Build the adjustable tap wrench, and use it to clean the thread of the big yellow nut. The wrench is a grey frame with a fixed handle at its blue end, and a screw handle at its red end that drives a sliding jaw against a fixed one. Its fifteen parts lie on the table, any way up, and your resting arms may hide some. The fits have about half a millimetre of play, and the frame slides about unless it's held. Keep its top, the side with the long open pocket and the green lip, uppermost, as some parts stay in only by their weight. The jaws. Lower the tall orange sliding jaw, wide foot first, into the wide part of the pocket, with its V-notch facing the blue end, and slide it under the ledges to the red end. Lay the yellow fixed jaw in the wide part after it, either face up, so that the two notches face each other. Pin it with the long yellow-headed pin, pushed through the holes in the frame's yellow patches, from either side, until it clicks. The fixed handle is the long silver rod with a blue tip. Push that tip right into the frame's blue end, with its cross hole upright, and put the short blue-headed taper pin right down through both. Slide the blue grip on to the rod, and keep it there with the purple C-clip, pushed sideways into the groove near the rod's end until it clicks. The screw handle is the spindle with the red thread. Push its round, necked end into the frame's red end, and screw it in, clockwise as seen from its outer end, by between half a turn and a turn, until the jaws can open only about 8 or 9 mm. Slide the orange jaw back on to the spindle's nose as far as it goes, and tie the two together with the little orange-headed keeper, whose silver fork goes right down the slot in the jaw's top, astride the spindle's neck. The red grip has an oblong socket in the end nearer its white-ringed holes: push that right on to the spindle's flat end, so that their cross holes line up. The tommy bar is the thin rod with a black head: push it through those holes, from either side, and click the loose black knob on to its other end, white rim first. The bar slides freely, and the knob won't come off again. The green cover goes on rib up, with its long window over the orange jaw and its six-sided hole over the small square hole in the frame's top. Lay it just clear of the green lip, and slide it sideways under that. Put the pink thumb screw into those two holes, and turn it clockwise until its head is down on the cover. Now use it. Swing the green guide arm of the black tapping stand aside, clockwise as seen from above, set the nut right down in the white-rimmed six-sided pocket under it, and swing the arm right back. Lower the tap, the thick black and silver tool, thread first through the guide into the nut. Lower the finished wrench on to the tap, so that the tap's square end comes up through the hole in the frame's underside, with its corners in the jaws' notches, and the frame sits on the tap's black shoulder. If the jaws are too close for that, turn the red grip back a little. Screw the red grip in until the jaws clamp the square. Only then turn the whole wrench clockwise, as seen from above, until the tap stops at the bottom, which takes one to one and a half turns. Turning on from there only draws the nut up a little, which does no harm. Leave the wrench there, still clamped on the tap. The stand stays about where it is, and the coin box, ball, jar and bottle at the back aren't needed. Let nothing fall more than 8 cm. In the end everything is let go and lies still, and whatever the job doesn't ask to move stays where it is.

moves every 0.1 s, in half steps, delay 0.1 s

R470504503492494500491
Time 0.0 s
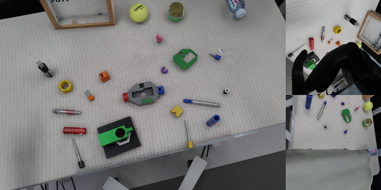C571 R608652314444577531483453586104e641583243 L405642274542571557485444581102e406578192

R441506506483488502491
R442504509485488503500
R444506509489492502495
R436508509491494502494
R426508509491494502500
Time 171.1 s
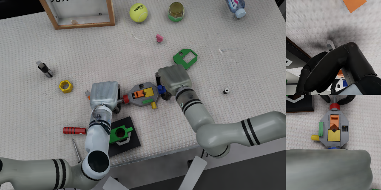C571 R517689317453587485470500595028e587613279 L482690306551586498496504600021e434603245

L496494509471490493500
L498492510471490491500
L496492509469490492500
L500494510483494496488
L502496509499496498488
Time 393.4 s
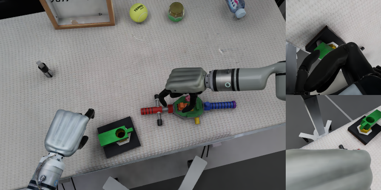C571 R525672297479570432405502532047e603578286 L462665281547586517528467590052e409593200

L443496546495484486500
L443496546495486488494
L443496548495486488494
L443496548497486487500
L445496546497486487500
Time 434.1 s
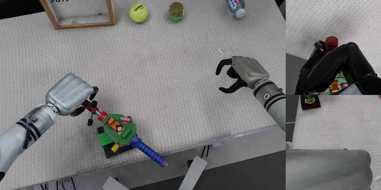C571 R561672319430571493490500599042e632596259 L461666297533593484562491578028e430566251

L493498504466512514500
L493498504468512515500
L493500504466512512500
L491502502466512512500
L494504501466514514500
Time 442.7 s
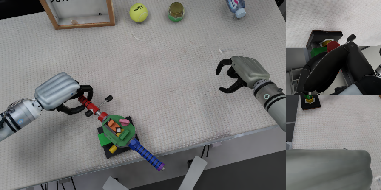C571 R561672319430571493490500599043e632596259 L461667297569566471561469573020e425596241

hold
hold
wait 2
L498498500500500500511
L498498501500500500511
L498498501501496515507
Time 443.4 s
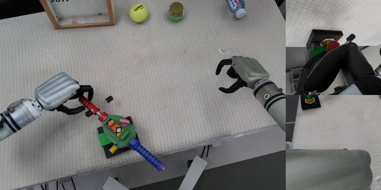C571 R561672319430571493490500599043e632596259 L461667297569566471561469573024e425594242

L498500501501494529500
L497492505498492533500
L494494507500492533500
L495496505500494533500
L497498505500496535500
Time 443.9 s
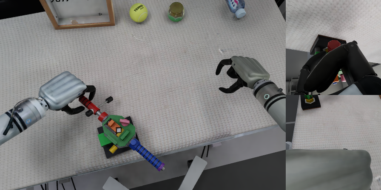C571 R561672319430571493490500599043e632596259 L460668298550583474564485575026e426575247

L497498505500498535500
L499496506500498533500
L499496506500498533500
L499498504500498533500
L499498504500500533500
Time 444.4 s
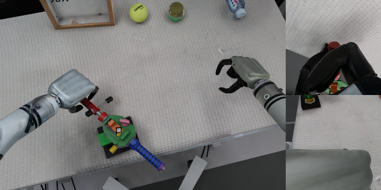C571 R561672319430571493490500599043e632596259 L459668299520595476565506576026e432560251

L501498502501502531500
L501498504501504531500
L500500502498502533500
L498502500500504533500
L500504498498506533500
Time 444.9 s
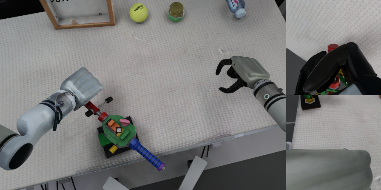C571 R561672319430571493490500599043e632596259 L459667300489597477563525573026e445552255

L498504500498508533500
L502502500500510533500
L500504498500510533500
L500504500499512531500
L498504500500506518492
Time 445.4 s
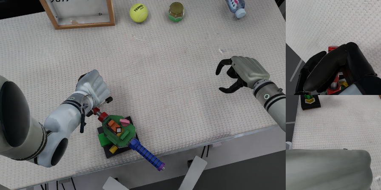C571 R561672319430571493490500599043e632596259 L458668300458589480559544568026e464550260

L497506497499500506492
L496504499500500500475
L498502500500500500477
L498500500500500500484
L498500500500500500484
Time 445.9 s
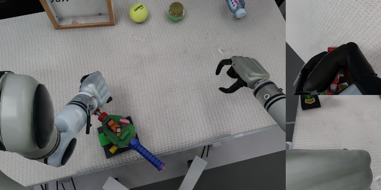C571 R561672319430571493490500599043e632596259 L458668300454586480558547567020e468552261

L498500500500500500484
L498500500511498490490
L500500500523498483490
L500502498526498478490
L502502499526498478490
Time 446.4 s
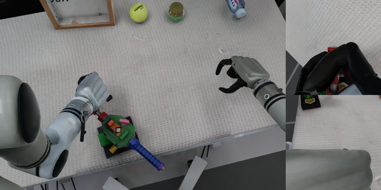C571 R561672319430571493490500599043e632596259 L458668300461591489561535571020e462556262

L500500498526498478490
L502500499526498478490
L502500500528500478490
L502502500528500476490
L502502499527498476490
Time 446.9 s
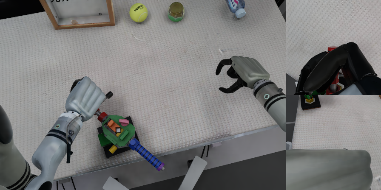C571 R561672319430571493490500599043e632596259 L458668300480597512564504576020e447573260

L502500499526498478490
L502500499526498478490
L502500499527498476490
L502500499527498476490
L503500497528498478490
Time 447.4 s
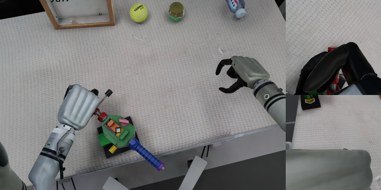C571 R561672319430571493490500599043e632596259 L458668300499594535561473575020e437592253

L502500499517500488490
L502500499505500495490
hold
hold
hold
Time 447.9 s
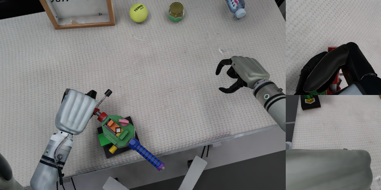C571 R561672319430571493490500599043e632596259 L458668300506590544558461572021e435600248

hold
L502500500500500500514
L500500500500500500509
L500498498500500500521
L501496496500500500518
L499484496500500500510
L495472495e480474499
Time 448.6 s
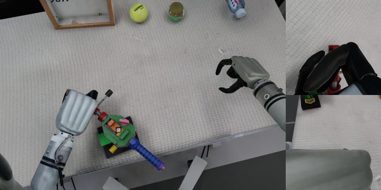C571 R561672319430571493490500599043e632596259 L459668299507590543558461572033e435600248

L493458494e473462500
L492450492
L493468496
L494488501
L494500499
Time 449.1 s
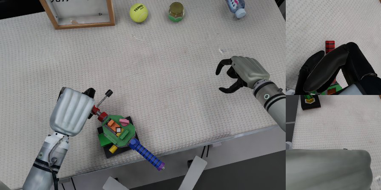C571 R561672319430571493490500599043e632596259 L459659297508590544558460571034e431593248

L494500501
L496500501
L496500501
hold
hold
hold
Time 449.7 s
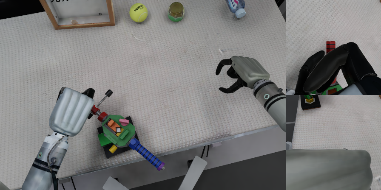C571 R561672319430571493490500599043e632595259 L458659297507590544558461571034e431593248

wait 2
R499498498504490501507 L474490512
R497498495508478500507 L449480525
R501500494509476498505 L444478527
R498500491509476498508 L448478526
R493498488511474497508 L444478527
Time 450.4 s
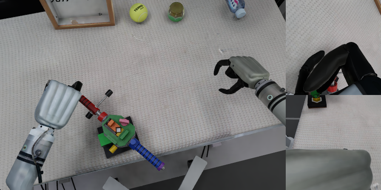C571 R560671318430571487476495597047e634594256 L449656302507590543558461572034e428587248

R495498488509476496505 L446478526e479468487
R492496484509476498508 L446478526e479472487
R488494481511472498508 L444476527
R490498483509476498506 L451480523
R487496478511474497509 L456484520
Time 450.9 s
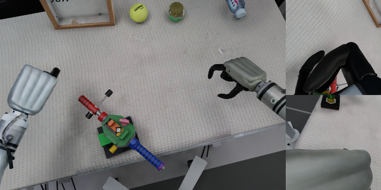C571 R557670313434572477456488589054e636593253 L436650309507590544558461572034e424580245

R479492468513468497508 L454484522
R473492460516462496510 L468488513
R471490460517462496508 L489498502
R469490457517462498510
R467488457515464499508
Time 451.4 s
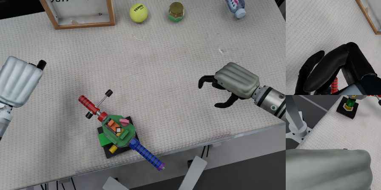C571 R550668304443576467432479570064e635590257 L428648312506590544558461571034e423578244

R466490455515464497510
R464490454515464497509
R464490454515464499510
R464490454515464499508
R464492452515462499510
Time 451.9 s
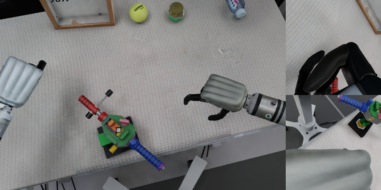C571 R541665292456581461413473541076e631587264 L428648312506590544558461571034e423578244

R464492454513462499509
R465494457513464499510
R465494457514464501508
R469498459512464501510
R470500462513464499508
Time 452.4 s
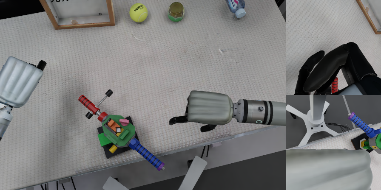C571 R532664281470586459405470507088e624586272 L428648312506590544558461571034e423578244

R473502467515462499506
R477504470514462501500
R481508475515464499500
R483510477513464499500
R487512485513464499500
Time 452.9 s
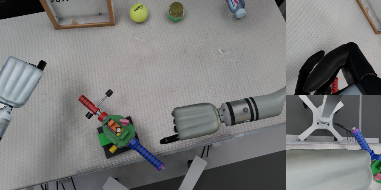C571 R526665273483591462408472473092e613586280 L428648312506590544558461571034e423578244

R492516490512464501500
R494532490508478500500
R494544490502492500500
R490530481
R484510473
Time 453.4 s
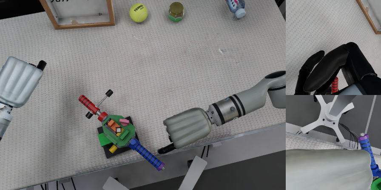C571 R524672271491593466415474454092e604590285 L428648312506590544558461571034e423578244

R472500462
R465500458500504500500
R456500452500508500500
R452502453498514500500
R461502466498512500500
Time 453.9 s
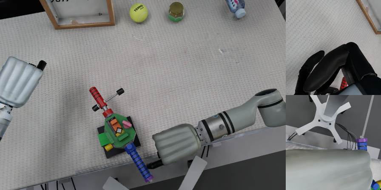C571 R516673260489594467414474457093e604593283 L428648312506590544558461571034e423578244

R465502473498514500500
R464502479498516500500
R468500478496516499500
R475500486499514498500
R484500488498508500500
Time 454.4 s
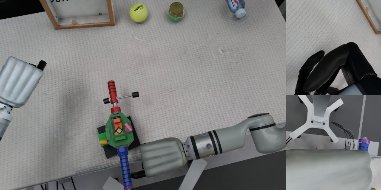C571 R507673254485594468409474468093e608601279 L428648312506590544558461571034e423578244

R485500492498506500500
R485500494
R485498494500506500500
R487500495
R487500495498504501500
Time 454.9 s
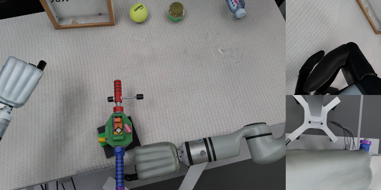C571 R503673252484594469407475472093e609606275 L428648312506590544558461571034e423578244

R485500494498504501500
R490500498
hold
hold
hold
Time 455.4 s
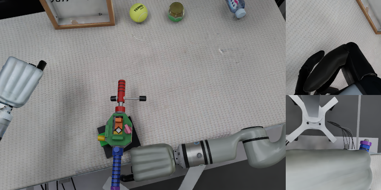C571 R501673252483593468407474475093e609608274 L428648312506590544558461571034e423578244

hold
R506476501
R514454503
R530440511
R547438518
R569442523
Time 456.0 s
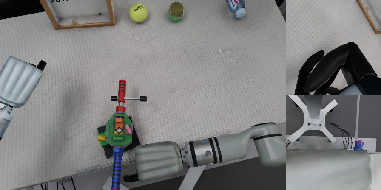C571 R505663252482593468407473475093e614601274 L428648312506590544558461571034e423578244

R583446524
R581464522
R571478520
R562488517
R540494512
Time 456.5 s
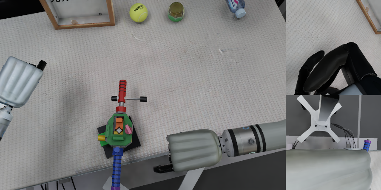C571 R523653257482593467407473475093e623579274 L428648312506590544558461571034e423578244

R533500508
R535502509
R534504510
R527504507
R523504506
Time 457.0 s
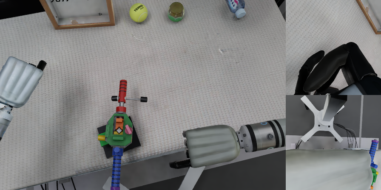C571 R532653259482593468407474475093e625574272 L428648312506590544558461571034e423578244

R519502505
R515502506
R515502506
R517502504
R516502504
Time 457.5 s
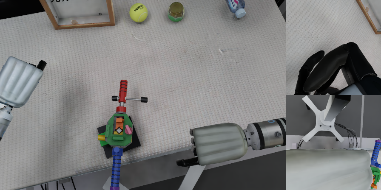C571 R536653260482593468407474475093e626572271 L428648312506590544558461571034e423578244

R510502502
R506502501
hold
hold
hold
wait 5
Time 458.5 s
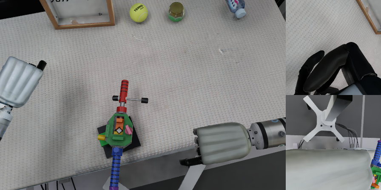C571 R538653261483593468407474475093e626571271 L428648312506590544558461571035e423578244

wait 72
R515496524 L513502481500508508512
R531492551 L526504461500514516512
R536492556 L529504456500516516508
R531490549 L532504452499514512514
R531490551 L537504443500510510513
R532490553 L541506440500510508508
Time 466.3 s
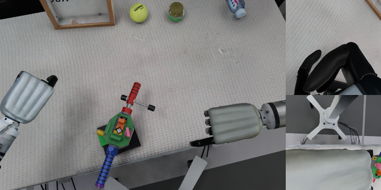C571 R545652273483593468407474475093e625569272 L435649301499590544570469564049e423578244

R519494531 L526504461499506504500
R518494529 L526506461499506504513
R525492541 L533506448501508506513e485506484
R531492551 L542512436499508506507e481510477
R518494529 L524506461
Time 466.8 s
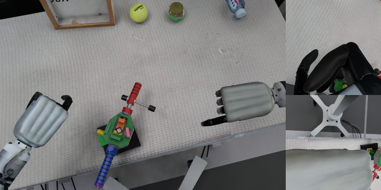C571 R553650284483593468407474475093e623569273 L444651288496589544577474559060e421580243

R511496521 L526506463498504501513
R515496524 L533508450501506506513
R519496531 L540512436499508506508
R512496519 L527508457e483508475
R501498504 L526508461498504501513e480506472
